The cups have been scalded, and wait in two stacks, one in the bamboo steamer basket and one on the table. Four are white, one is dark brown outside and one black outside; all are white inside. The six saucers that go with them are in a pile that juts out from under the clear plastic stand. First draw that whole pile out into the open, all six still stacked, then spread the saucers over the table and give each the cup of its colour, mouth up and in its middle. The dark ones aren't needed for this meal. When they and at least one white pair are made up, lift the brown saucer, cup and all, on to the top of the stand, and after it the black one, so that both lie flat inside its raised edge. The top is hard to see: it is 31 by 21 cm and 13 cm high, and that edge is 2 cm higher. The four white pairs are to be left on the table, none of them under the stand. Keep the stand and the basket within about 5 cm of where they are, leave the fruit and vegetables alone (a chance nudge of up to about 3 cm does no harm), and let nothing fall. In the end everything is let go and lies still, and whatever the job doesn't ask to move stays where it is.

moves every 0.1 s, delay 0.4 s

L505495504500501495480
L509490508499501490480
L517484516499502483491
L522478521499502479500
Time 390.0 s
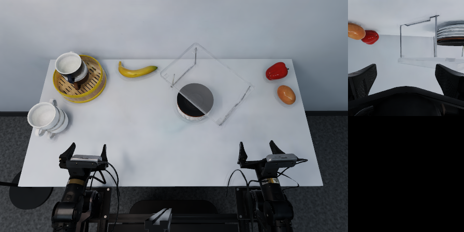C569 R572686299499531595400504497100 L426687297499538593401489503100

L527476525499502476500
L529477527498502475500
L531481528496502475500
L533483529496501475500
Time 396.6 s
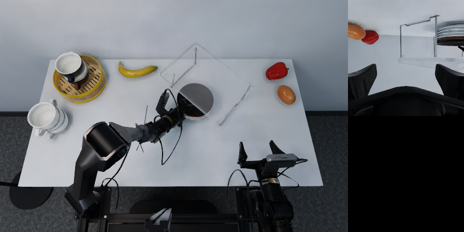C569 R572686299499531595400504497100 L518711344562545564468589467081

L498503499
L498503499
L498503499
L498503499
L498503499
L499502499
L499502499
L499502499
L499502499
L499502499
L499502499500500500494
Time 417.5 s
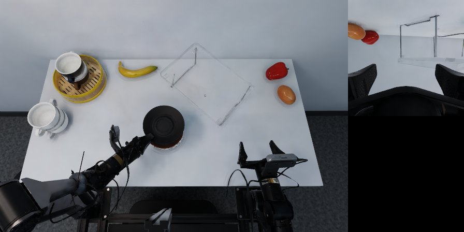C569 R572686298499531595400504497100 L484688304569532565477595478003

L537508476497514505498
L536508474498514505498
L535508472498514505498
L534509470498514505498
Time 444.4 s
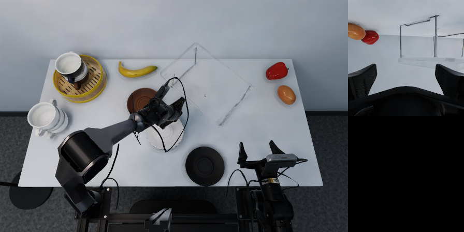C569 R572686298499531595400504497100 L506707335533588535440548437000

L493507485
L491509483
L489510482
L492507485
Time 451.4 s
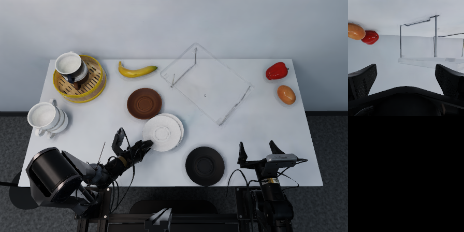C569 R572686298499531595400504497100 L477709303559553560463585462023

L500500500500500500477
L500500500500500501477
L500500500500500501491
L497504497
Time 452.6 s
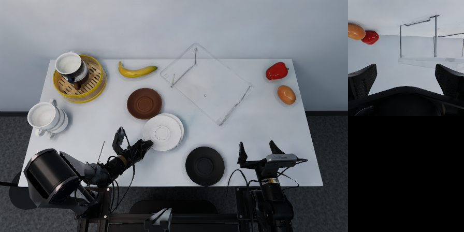C569 R572686298499531595400504497100 L478707304560552561464586463004

L505468505510499491498
L509458509513500488498
L510462510512500489498
L508471509509500491498
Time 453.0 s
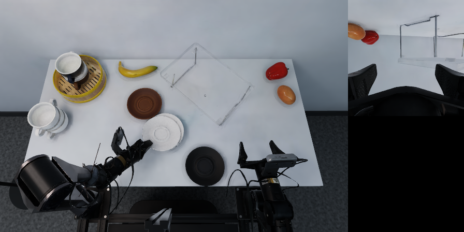C569 R572686298499531595400504497100 L477706303560551561464586463003

L508477508508500492498
L507478508507500493498
L508478507507500493498
L508479507507500493498
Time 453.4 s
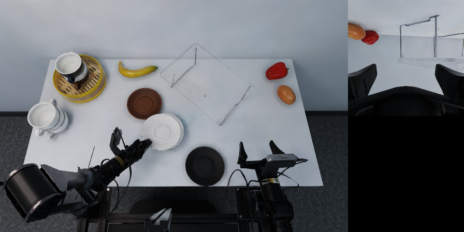C569 R572686298499531595400504497100 L478701303562546563468589467003

L507481507507500493498
L506484506506500494498
L504490504504500496498
L502496502
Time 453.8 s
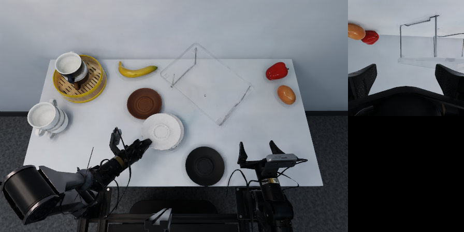C569 R572686298499531595400504497100 L478699304563544564469590469003

hold
L499502500
L499502500
hold
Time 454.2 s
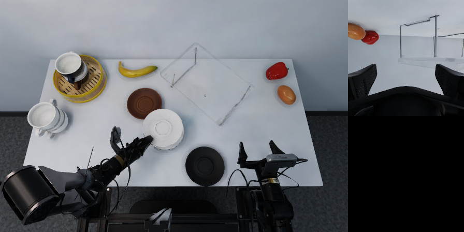C569 R572686298499531595400504497100 L480695305565537566474593474003

hold
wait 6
L489500510499494500498
L478500520499488501498
L468501527499484501498
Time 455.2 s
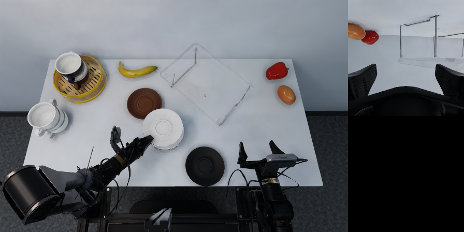C569 R572686298499531595400504497100 L479695305565537566474593474003

L465500528499483501498
L467498526500484500498
L467498523500485500498
L464497522500484500498
L466498520499485500498
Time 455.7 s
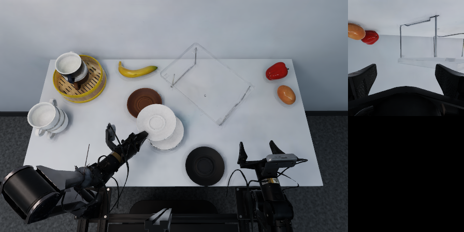C569 R572686298499531595400504497100 L471696313554539575477592469003

L464498518499485500498
L462497517500484500498
L464497515500485500498
L462497513500485500498
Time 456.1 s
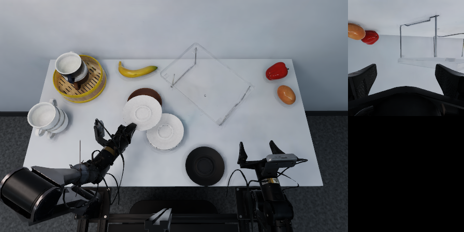C569 R572686298499531595400504497100 L460696320540539583483592465003

L459497513500484500498
L461497511500485500498
L460499508500485500498
L459502507499484500498
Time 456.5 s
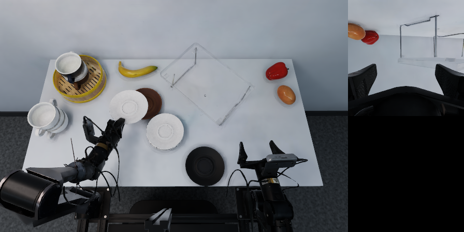C569 R572686298499531595400504497100 L448696325525540588488592462003

L466503505499487500498
L477512503497491500498
L483521502495494500498
L490516502497496500498
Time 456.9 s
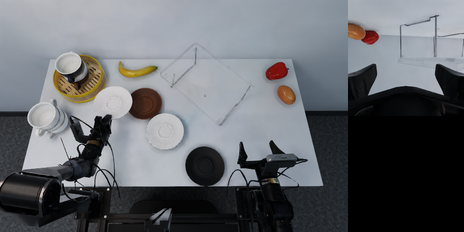C569 R572686298499531595400504497100 L434696329508540591496592460003

L494516502497498500498
L498515502497499500498
L498516501497499500498
L499511501
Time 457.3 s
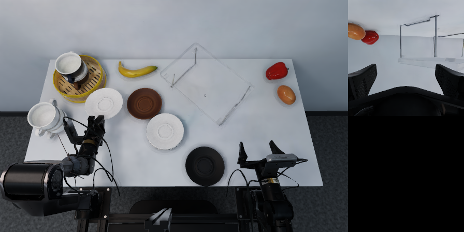C569 R572686298499531595400504497100 L427702329501545589499589455003

L500509501498500500498
L500508501
L499509501498500500498
L500509501
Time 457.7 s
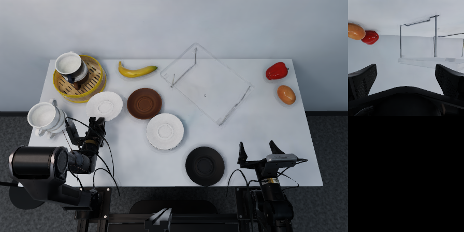C569 R572686298499531595400504497100 L427707329501548588499588452003

L499508501498500500498
L500508501
L500507500
L500504500
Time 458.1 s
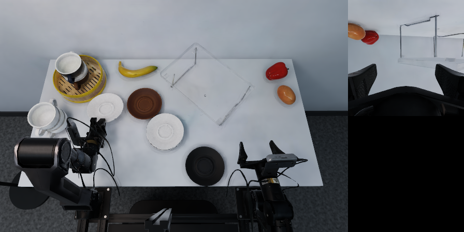C569 R572686298499531595400504497100 L427710329500550586499586450003

hold
hold
hold
hold
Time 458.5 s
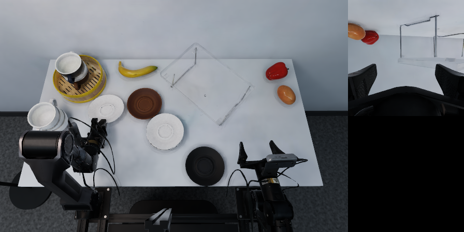C569 R572686298499531595400504497100 L427712330501551586499586449003

L500501500499500500540
L500501500499500500540
L500502498498500500540
L500503496497500500528
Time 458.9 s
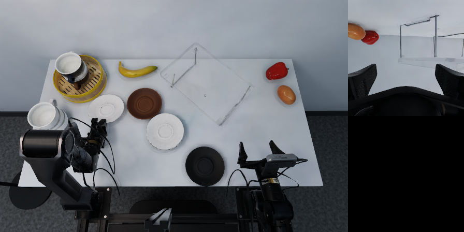C569 R572686298499531595400504497100 L427712330501551586499586449003

L500504496497499500514
L500504496
L500504497
L499503497
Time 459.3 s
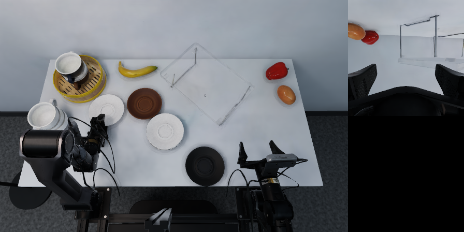C569 R572686298499531595400504497100 L427711331501550587499587450058

L499502498
hold
hold
L500499489497500500500
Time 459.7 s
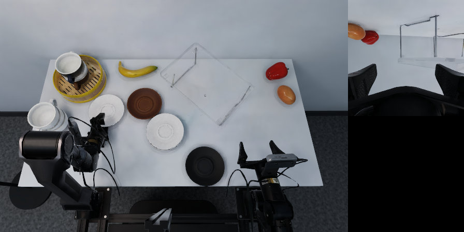C569 R572686298499531595400504497100 L427712330500551586499586449061

L500497478494500501500
L500480478491500501500
L500466482489500501500
L496458496487502505500
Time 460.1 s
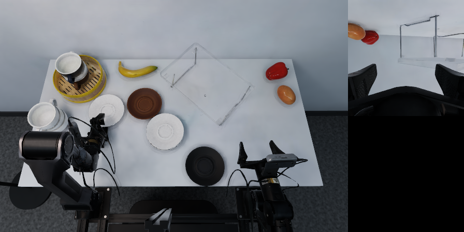C569 R572686298499531595400504497100 L427711330500551586500586449061

L492456508486504510500
L487466518487507516500
L484476523488509519500
L481482526489511520500
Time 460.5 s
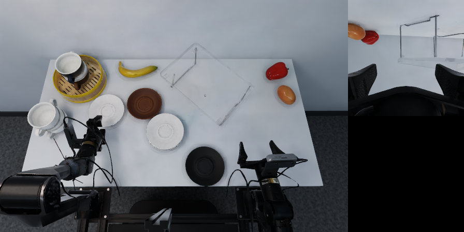C569 R572686298499531595400504497100 L427701325499559581499581441061

L479485529489512520500
L478487529489513520500
L479488529489513518500
L478488529488513518500
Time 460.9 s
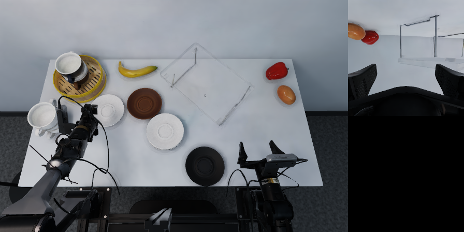C569 R572686298499531595400504497100 L423690332494568574480571433061

L476487529488513518500
L473487528487514518500
L472488528487515517500
L470489527487515517500
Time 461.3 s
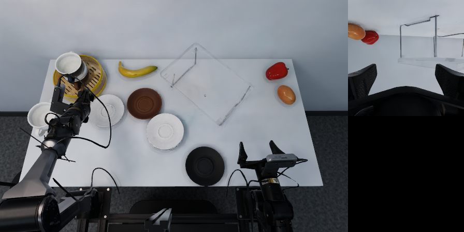C569 R572686298499531595400504497100 L417685342490574567458558430061

L470490527487516516500
L469492526487516515500
L468493525487516514500
L466496524486516514500
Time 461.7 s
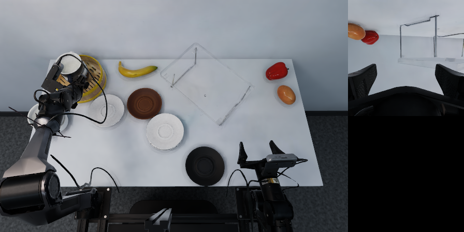C569 R572686298499531595400504497100 L410679352487579559438540432061

L467497523487516513500
L475500515490511509500
L477503512491510508500
L477503511492509507500
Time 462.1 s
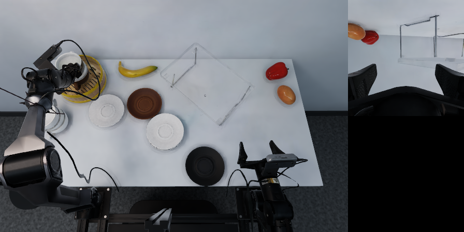C569 R572686298499531595400504497100 L401675361484584551422521441061

L476503511492509507500
L478503509493507506500
L481504507494506505500
L483504505495505504500
